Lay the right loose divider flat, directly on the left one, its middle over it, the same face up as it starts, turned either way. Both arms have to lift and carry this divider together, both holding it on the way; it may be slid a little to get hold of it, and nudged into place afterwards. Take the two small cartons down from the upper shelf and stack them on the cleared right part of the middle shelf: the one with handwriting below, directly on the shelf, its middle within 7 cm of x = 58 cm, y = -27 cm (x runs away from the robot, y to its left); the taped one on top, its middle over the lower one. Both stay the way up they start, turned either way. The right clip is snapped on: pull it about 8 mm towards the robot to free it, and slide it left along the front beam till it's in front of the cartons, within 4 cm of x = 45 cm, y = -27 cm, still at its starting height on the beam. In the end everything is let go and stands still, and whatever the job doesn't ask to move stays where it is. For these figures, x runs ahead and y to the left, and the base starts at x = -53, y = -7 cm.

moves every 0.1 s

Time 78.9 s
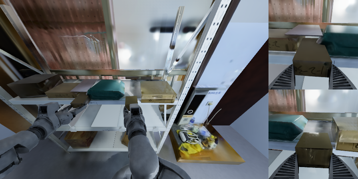C532 R497595344489535593599499512081e551598203 L403597348492535593600500509088e399547184 E500533

R503504497 L499498491
R503511498501499500490 L500497489
R502514499 L500497486
R501515498500498500490 L500497486
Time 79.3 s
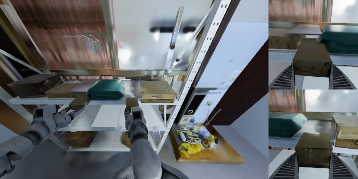C532 R499599344488535593599499513081e556598201 L403597343492534594600500509088e403544180 E500533

R501515498 L500497486
R502515498500498501490 L500496485
R501515498 L499497485
R501512498500498500490 L499497488
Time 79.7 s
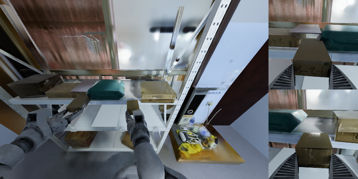C532 R500604343486535593599500515081e560597199 L403596338492534594600500509088e407541175 E500533

R500513498 L500497488
R501513499500498500490 L501497487
R501515498 L500497486
R502514498500498500490 L501498485
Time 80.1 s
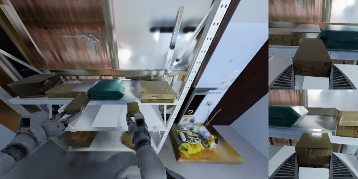C532 R500611343484535592598500518081e565597197 L404596332492534594600501509088e412537171 E500533

R501515498 L501498485
R502514498500498500490 L501498485
R501514498 L501498486
R501512499500498500490 L501498488
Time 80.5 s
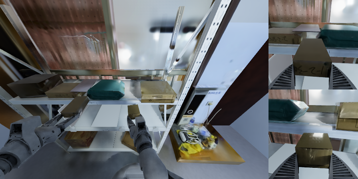C532 R501616342482535592598499520080e569596196 L404595326491534594600501509088e417533167 E500533

R505509500 L501503493
R511505501 L502508498499501501490e495497503
R513504500 L502510500e492498505
R513503501 L503510501500502501490
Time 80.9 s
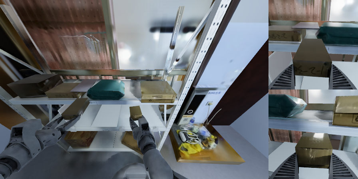C532 R506620343481536592598499521080e572595195 L405599325492535593600500508088e416532168 E500533

R512503501 L502509501500502501490
R512502501 L502509501500502501490
R512502501 L503509501500502501490
R511502501 L502507502500502501490
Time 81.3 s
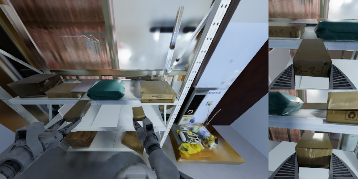C532 R511622343481536592598499521080e576594194 L406603325494536593600501506088e415534168 E500533

R511502501 L503507502500502501490
R512502501 L503508502500502501490
R512502501 L503508502500503501490
R512502501499500501490 L503508502
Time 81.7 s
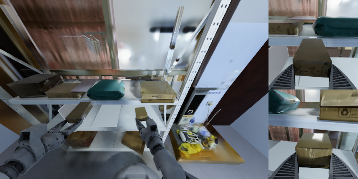C532 R517624344481536591598499520080e579592193 L407607325497537593600501504088e414536170 E500533

R512503501 L503509501500502501490
R512503501 L503509502
R512503500 L502509502500502501490
R511503500 L502507502
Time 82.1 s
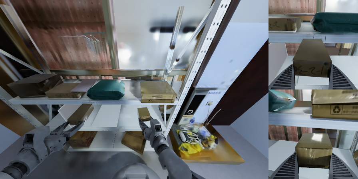C532 R521625344481536591598500520080e581591192 L407611325498538593600501502088e413538170 E500533

R510504500 L503507502500502501490
R511505501 L503508502500503501490
R512505501 L503509501
R512505501 L503509501500502501490
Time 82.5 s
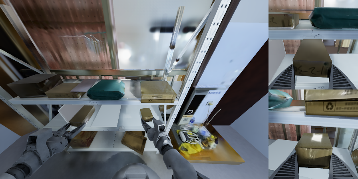C532 R527627345481536591598500520080e584590191 L408616325500538592600501499088e411540172 E500533

R512504501499499500490 L503508502
R513504501 L503508502500502501490
R512504500 L503508502
R510503500 L503507502500502501490
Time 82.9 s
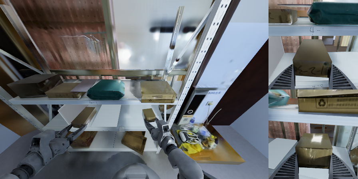C532 R533629346481537591598500521080e586588190 L409620325502539592600501498088e410542173 E500533

R509504500 L502506502
R508503501 L502506502500502501490
R508503501 L502506502
R508502501 L503505502500502501490
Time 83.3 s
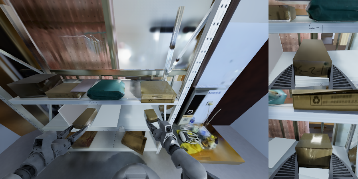C532 R537631346481537591598500521080e587587190 L410623325503540592600501496088e409544174 E500533

R506502500 L503504501
R505502500 L502503501
R505501501 L502503502500502501490
R505501501 L502503502
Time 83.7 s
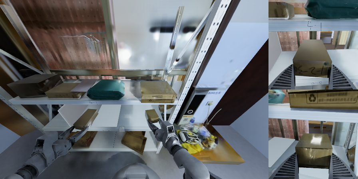C532 R539632346481538591598500521080e588587189 L410625325505540591600501495088e409545174 E500533

R504501501 L501502501
R504501501 L501502501
R503500501 L502502502
R502500500 L502501502
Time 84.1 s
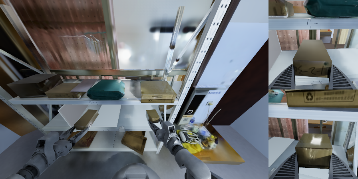C532 R541633346481538591598500521080e589587189 L411627325505541591600500494088e409546175 E500533

R502500500 L501500502
R503500501 L501501501500502501490
R502499501500500500490
R501499500 L500500502
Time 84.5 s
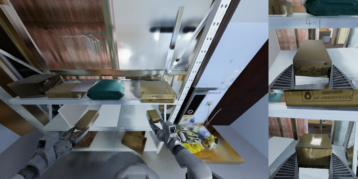C532 R542633346481538591598500521080e589586189 L411628325506541591600501493088e408546175 E500533

R502499500 L500500502
R502499501 L501500502
R501499501 L502500501
R502499501 L502500501
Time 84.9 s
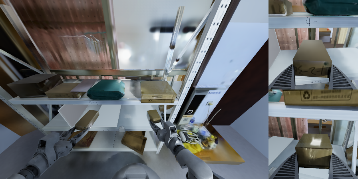C532 R543634347481538591598500521080e589586189 L411629325506541591600500493088e408546176 E500533

R502499501 L501500501
R501500500 L500500501
R501500500 L501501501
R502499501 L501501502
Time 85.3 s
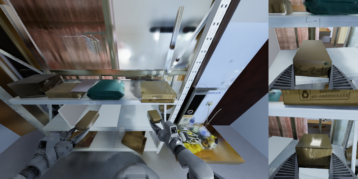C532 R544634347481538591598500521080e589586189 L411629325506541591600500493088e408547176 E500533

R501499501 L501500502
L501499501
L501498501
L500498501
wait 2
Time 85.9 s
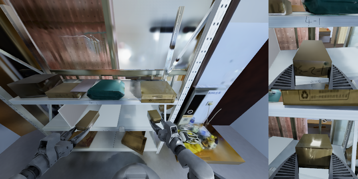C532 R544634347481538591598500521080e589586189 L411629325506541591600501493088e408547176 E500533

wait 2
L500501502e499502502
L500506504500499498490e500508503
L501514508500496496490e501518505
L503522512501494493490e503527509
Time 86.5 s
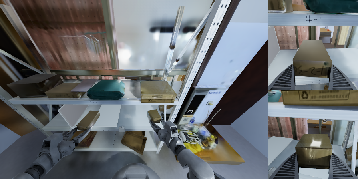C532 R544634347481538591598500521080e589586189 L412633327505540591600498496088e408552177 E500533

L506528517501493491490e504535513
L511532523501492490490e505542517
L520536529500492489490e507547523
L530541534499493487490e508551529
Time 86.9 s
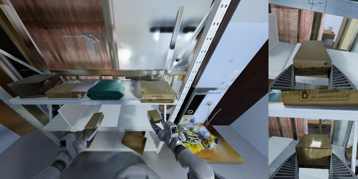C532 R544634347481538591598500521080e590586189 L418646334501540592599486505088e410566183 E500533

L541542539499494487490e510552537
L553542543499496488490e511552544
L565539547498498489490e513550551
L574532550498501490490e514546557
